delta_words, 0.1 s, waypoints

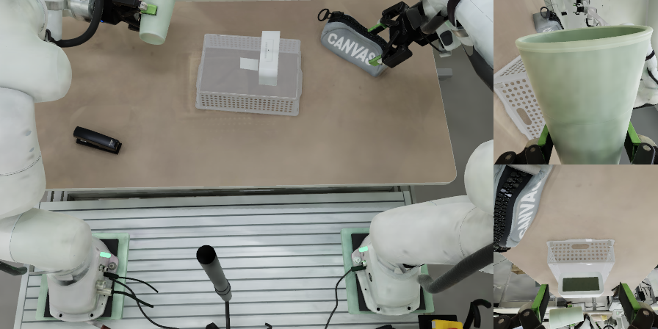R 304 897 642, -58 82 5, -9 0 -100, 82. L -222 913 742, 97 1 -23, -3 -99 -17, 74. Camera 1085, 0 94 35, 100 0 0

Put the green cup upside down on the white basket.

R right 0 tipaway 0 close 1 L right 49 up 15 near 19 tipnear 27 tipleft 3 close 41
